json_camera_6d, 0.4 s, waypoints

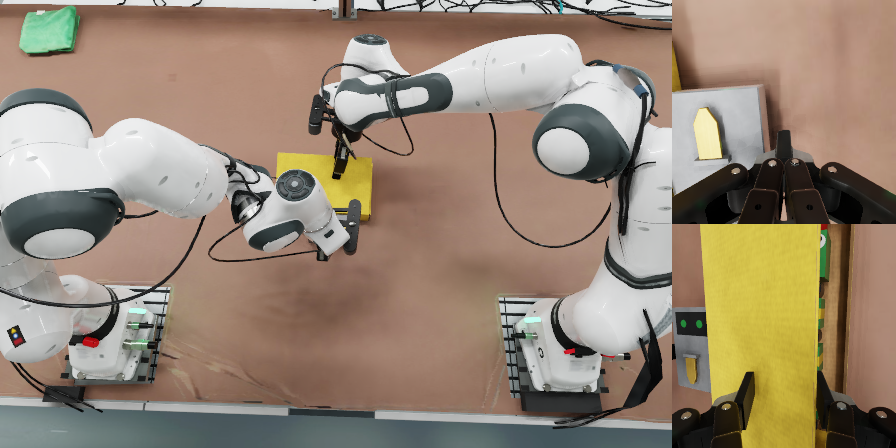R 3 -143 1135, -19 66 73, 7 -73 68, 50. L -11 56 1111, 19 37 91, -14 93 -34, 0. Camera 1094, -1 -35 -94
{"right": {"position": [0.003, -0.143, 1.135], "rotation": [-0.980, -0.177, -0.094, 0.067, -0.731, 0.679], "gripper": 0.050}, "left": {"position": [-0.011, 0.056, 1.111], "rotation": [0.973, 0.060, -0.222, -0.136, 0.929, -0.345], "gripper": 0.000}}

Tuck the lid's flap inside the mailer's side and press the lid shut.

{"right": {"position": [0.004, -0.146, 1.154], "rotation": [-0.980, -0.174, -0.100, 0.076, -0.782, 0.618], "gripper": 0.050}, "left": {"position": [-0.011, 0.055, 1.111], "rotation": [0.973, 0.058, -0.222, -0.134, 0.929, -0.345], "gripper": 0.000}}
